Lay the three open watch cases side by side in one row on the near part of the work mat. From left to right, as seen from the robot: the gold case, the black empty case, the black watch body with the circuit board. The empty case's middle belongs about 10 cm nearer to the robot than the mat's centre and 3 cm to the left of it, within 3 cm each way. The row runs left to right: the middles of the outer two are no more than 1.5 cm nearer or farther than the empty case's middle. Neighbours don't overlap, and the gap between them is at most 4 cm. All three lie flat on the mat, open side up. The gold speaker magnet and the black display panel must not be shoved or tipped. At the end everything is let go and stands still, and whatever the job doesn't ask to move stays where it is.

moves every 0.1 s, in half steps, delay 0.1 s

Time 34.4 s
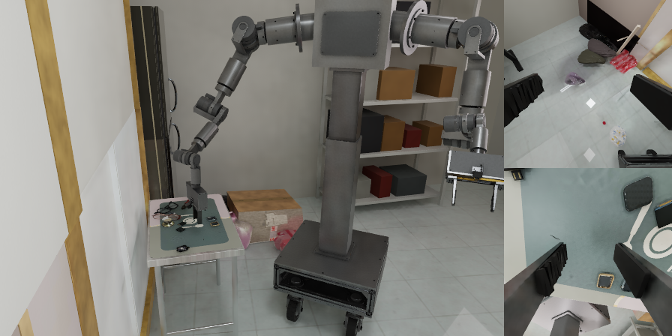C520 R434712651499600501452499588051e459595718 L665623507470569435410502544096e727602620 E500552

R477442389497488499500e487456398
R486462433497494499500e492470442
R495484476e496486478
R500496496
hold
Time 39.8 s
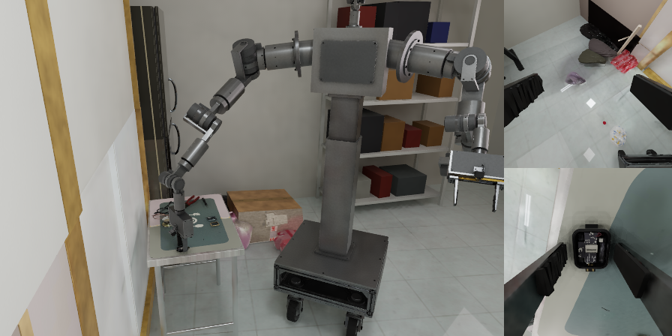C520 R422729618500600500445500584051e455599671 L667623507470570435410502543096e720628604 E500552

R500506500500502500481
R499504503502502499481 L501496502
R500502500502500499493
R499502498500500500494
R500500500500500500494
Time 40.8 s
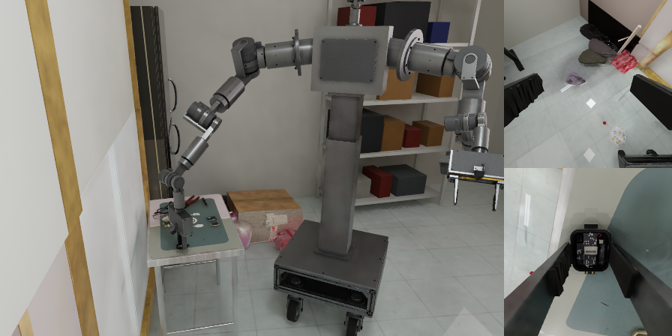C520 R422725617501600499446501584039e454598673 L667622507470570435410502543096e721627604 E500552

R500480515e474548567 L498512496
R497476503 L500506500
R498476501
R498484501
R498496501
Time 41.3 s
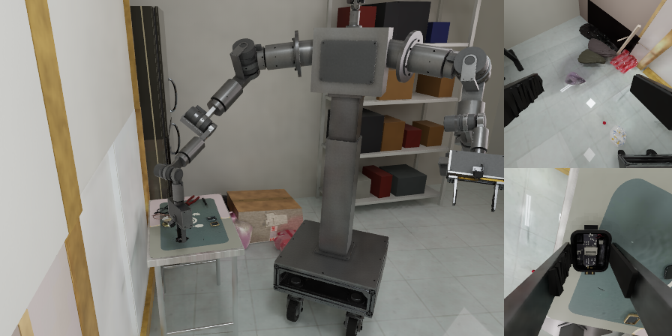C520 R422718619500600500446500584039e447608688 L666623507470570435410502543096e720628603 E500552

hold
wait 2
R497502504498502501500e497504508
R489506514497504504500e491512524
R478510533498508505500e484516541
R470514549496510506500e476520562
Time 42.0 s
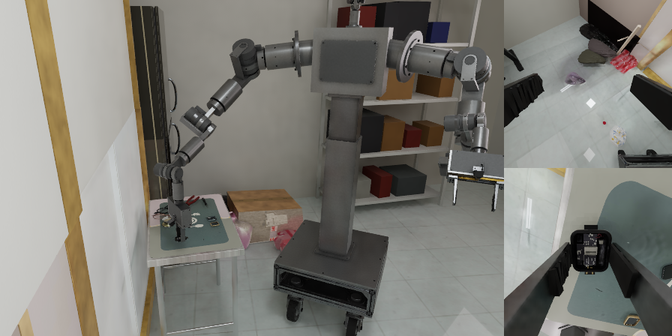C520 R420718621499600499448501586039e445609693 L666623507470569435410502543096e720628603 E500552

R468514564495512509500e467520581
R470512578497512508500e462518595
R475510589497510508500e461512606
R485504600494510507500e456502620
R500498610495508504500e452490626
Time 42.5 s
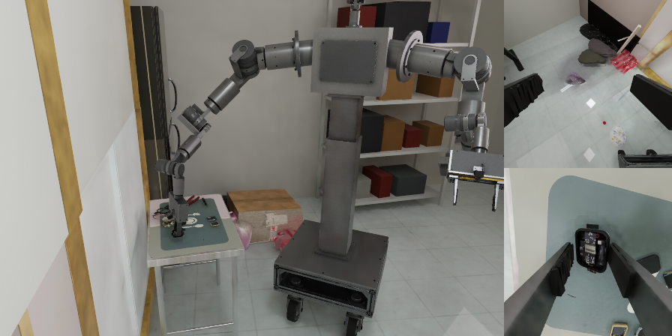C520 R413720642491599493459502591035e436613718 L667623507470569435410502543096e720628603 E500552

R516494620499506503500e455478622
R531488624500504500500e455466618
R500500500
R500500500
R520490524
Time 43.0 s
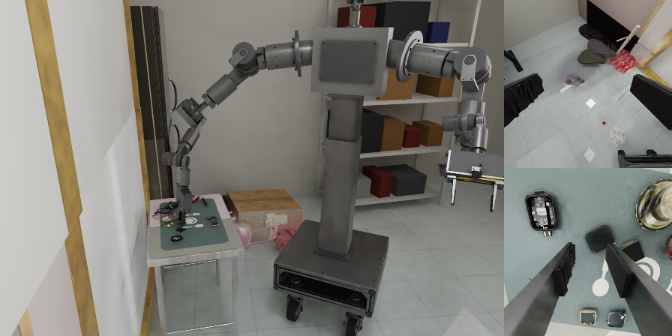C520 R416719660490599493462503593033e428609739 L665623507470569435410502544096e719628602 E500552

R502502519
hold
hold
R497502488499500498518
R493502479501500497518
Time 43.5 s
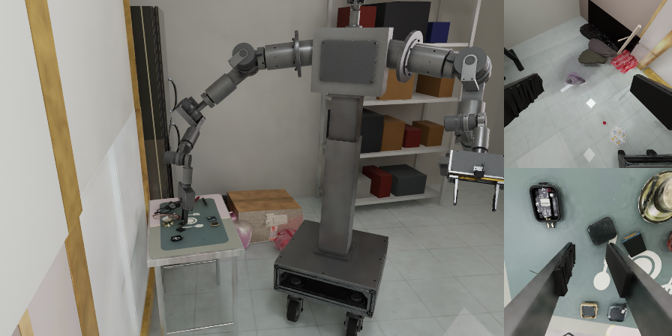C520 R417718660490599492462503592047e427609739 L666623507470569435410502543096e720628603 E500552

R493502475503498497500
R494504472502498495500
R493504470
R494502472503498497500
R495502474
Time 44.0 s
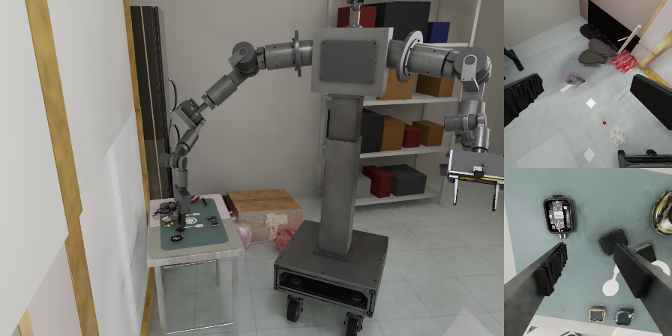C520 R415719654494600494461503592051e429610732 L666623507470569435410502543096e720628603 E500552

R494502478
R495502480503498497500
R495502476503498497500
R494502472501498497500
R493504475503498497500
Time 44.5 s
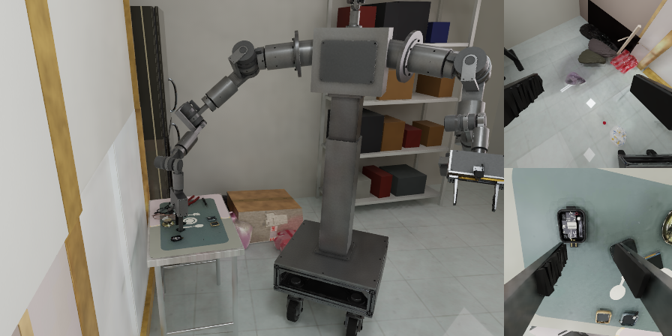C520 R413719648496600497460502592051e431611723 L666623507470569435410502543096e720628603 E500552

R495502476503500497500
R496502478
R495502480501498497500
R497502484
R497500484501498497500
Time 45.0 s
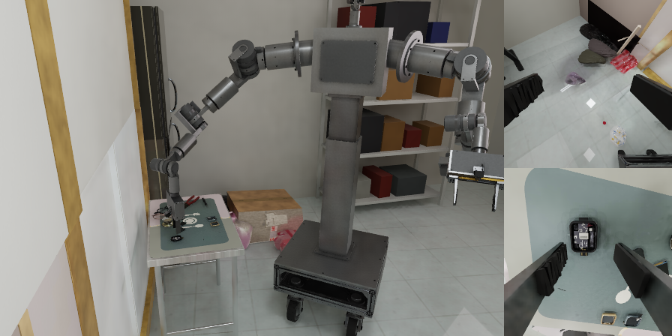C520 R412720643499600499459501591051e433611715 L666623507470569435410502543096e720628603 E500552

R498500486
R500506491
R501510497
R500510500
R500510500
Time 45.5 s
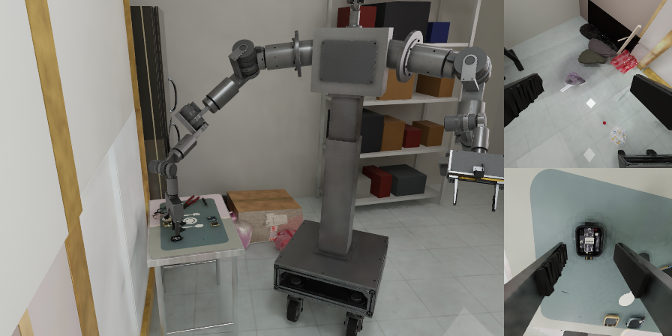C520 R411721641500600499459501591051e435611711 L666623507470569435410502543096e720628603 E500552

R502510499
R502508499
R502506499
R500506500
R500506500
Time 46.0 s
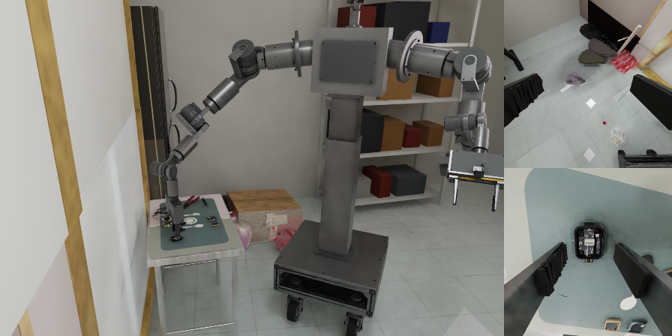C520 R411723641500600499459501591051e435611710 L666623507470569435410502543096e720628603 E500552

R502506499
R502506499
R500506500
R500506500
R501504497
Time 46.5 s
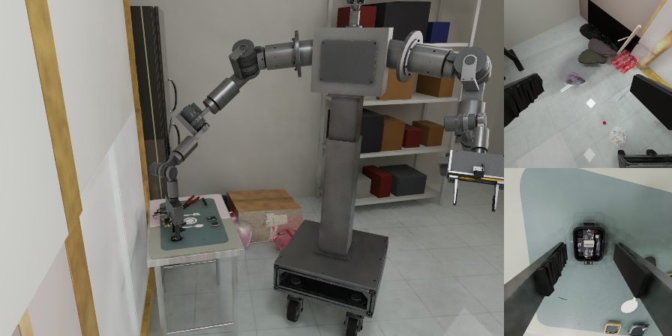C520 R411725641500600499459501591051e436611709 L666623507470569435410502543096e720628603 E500552

R501504497
R500506500
R500506500
R502504499
R502504499
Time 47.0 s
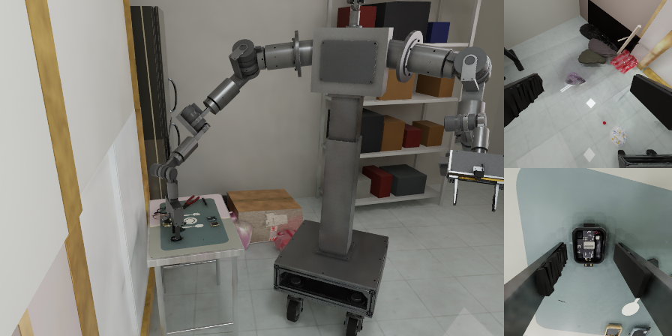C520 R411726641500600499459501591051e437611708 L666623507470569435410502543096e720628603 E500552

hold
hold
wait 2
R501504497502502499500
R500508496502504499500
R500514496
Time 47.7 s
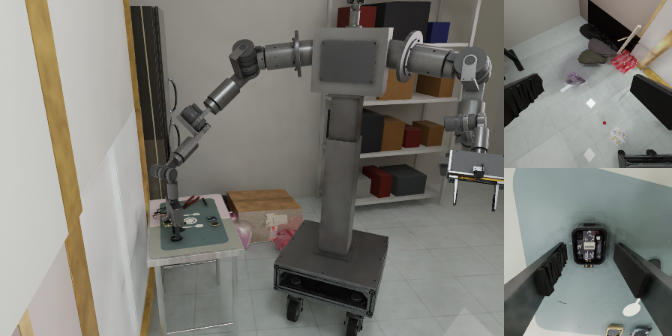C520 R411727640500600500460500592051e438611706 L666623507470569435410502543096e720628603 E500552

R502520499
R502514499
R500508500
R500504500500500500481
R502502499500500500481
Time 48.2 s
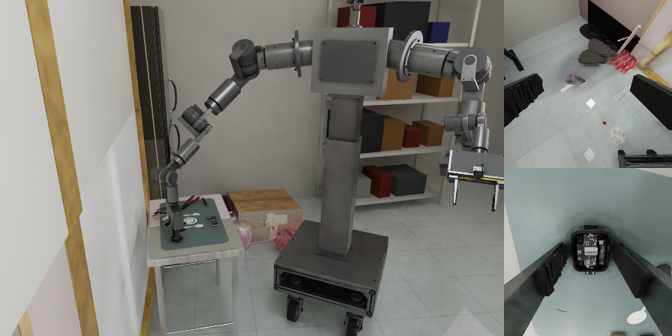C520 R411730640500600500460500592040e440612703 L666623507470569435410502543096e720628603 E500552

R500502500500500500493
R500502500500500500494
R500500500500500500494
R501488502500500500504
R499478503
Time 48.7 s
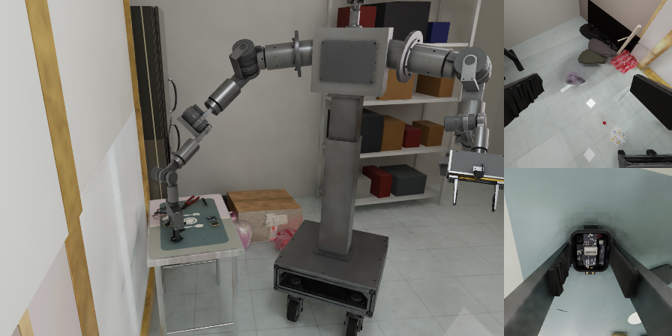C520 R412729640501600500460500592039e439611704 L666623507470569435410502543096e720628603 E500552

R496476502
R498474501
R498474501
R498474501
R498474501
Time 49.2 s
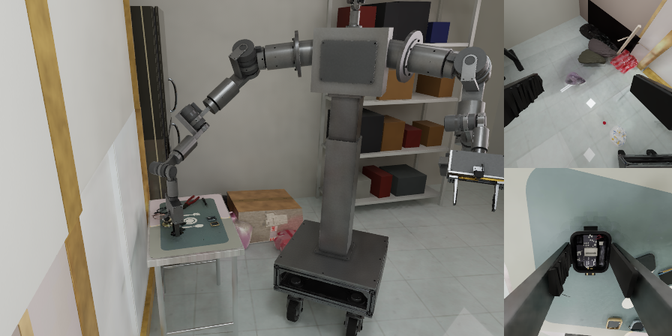C520 R412722640501600500460500592039e436611709 L666623507470569435410502543096e720628603 E500552

R498474501
R497482499
R497496499
hold
hold
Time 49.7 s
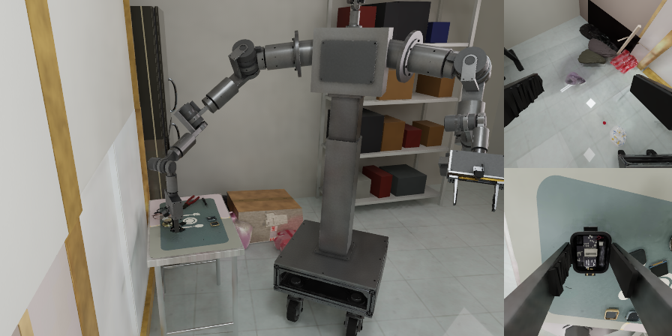C520 R411718640500600500460500592039e433610713 L666623507470569435410502543096e720628603 E500552

hold
R500502504e499502507
R499504521499502503500e492502526
R497508541499504507500e485504549
R499512560500504509500e481502568
R507512576499504507500e474496582
R516510592499504507500e471488595
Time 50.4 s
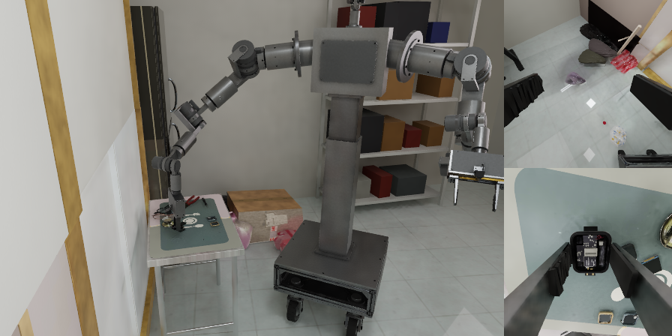C520 R412719649496600498463500593039e430609723 L667623507470569435410502543096e720628603 E500552

R528506604499502507500e470480602
R543502612e468470603
R557496619501500497500e468460598
R567490621e469454591
R571486621502500495500e471450580
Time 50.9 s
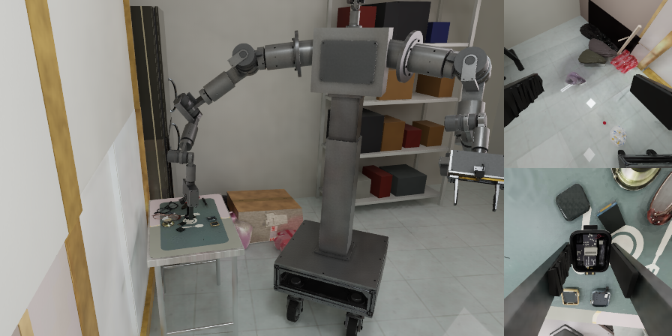C520 R426718680493600497465501594039e421601750 L667623507470569435410502543096e720628603 E500552

R570482613505500491500e474450567
R560482598506500493500e479458549
R548484575504500494500e485466535
R527490545e492480521
R509496515e496494506
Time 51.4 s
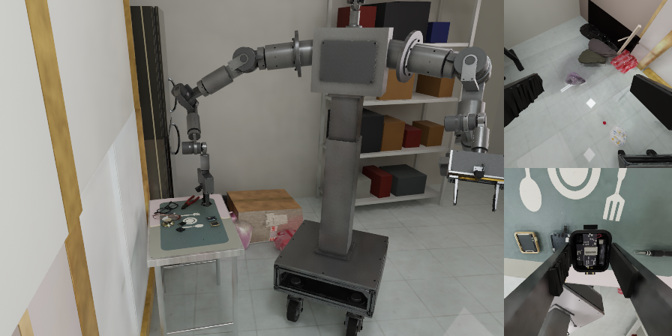C520 R441714702500600499465500594039e416591763 L666623507470569435410502543096e720628603 E500552

hold
hold
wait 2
R499514503
R499526503
R501528502
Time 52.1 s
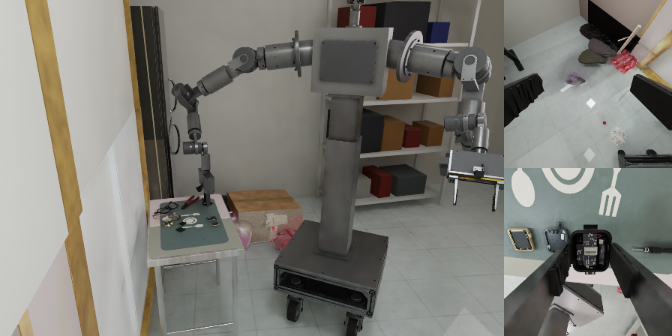C520 R441716704500600500465500594039e416591764 L666623507470569435410502543096e720628603 E500552

R502528499
R502520499
R500520500
R500526500
R503528501
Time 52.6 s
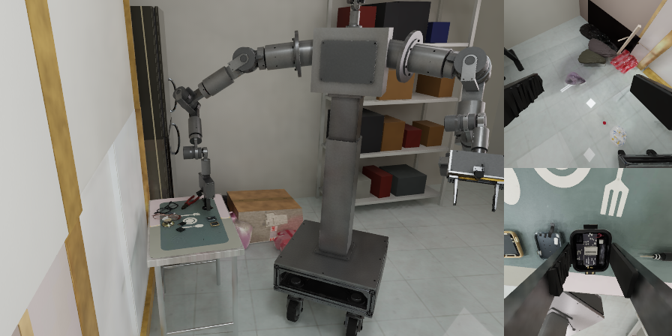C520 R441722704500600500465500594039e419595763 L666623507470569435410502543096e720628603 E500552

R501528502
R501520502
R502516499
R500520500
R500514500
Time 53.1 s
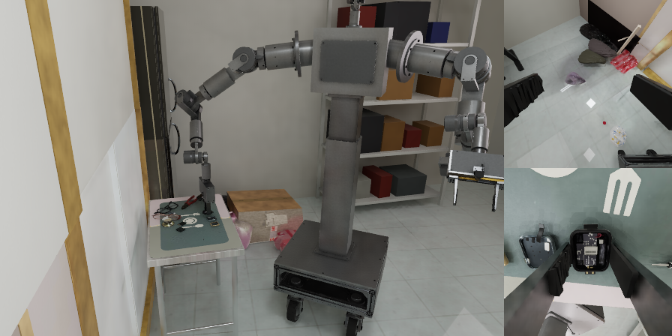C520 R441729704500600500465500594039e421598762 L666623507470569435410502543096e720628603 E500552

R502508499
R502506499
R500504500
R500502500501500497514
R500502500501500497509
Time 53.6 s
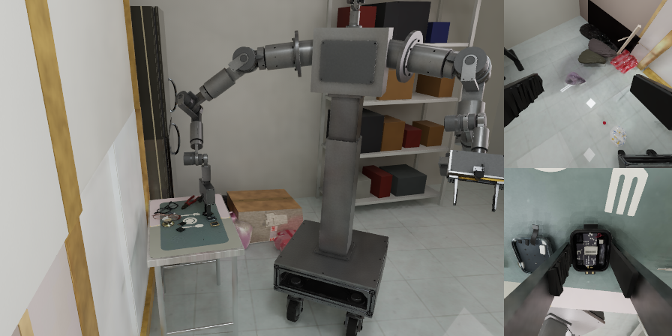C520 R441730704500600500465500594044e422599761 L666623507470569435410502543096e720628603 E500552

hold
hold
hold
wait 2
R500490500
R500478500
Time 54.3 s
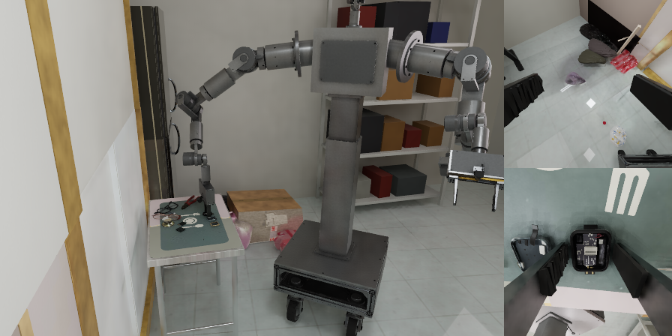C520 R441729704501600500465500594048e421599762 L666623507470569435410502543096e720628603 E500552

R500474500500500500540
R500474500500500500540
R498474501500500500522
R497474499500500500507
R497474499
